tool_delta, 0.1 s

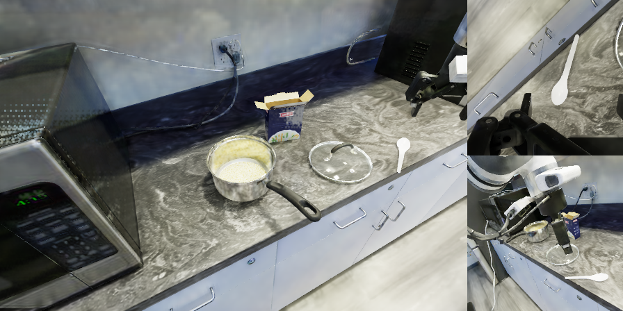R 439 323 442, 8 99 9, -94 4 34, 87. Camera 483, -6 67 74, 100 8 0

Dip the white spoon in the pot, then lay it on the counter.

R484513555497508525500
